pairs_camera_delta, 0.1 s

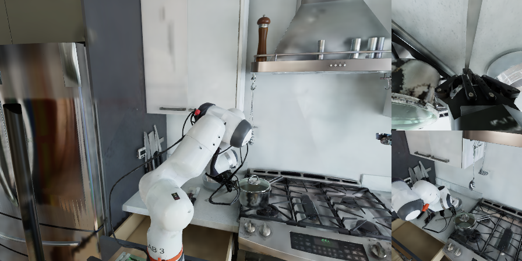R 208 363 1307, 27 88 39, -55 -19 81, 13. Camera 713, 0 -97 -23

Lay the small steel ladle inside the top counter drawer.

position x=-1 y=-9 z=-5 rotation rx=-0.1 ry=+0.4 rz=-0.7 grip=-13
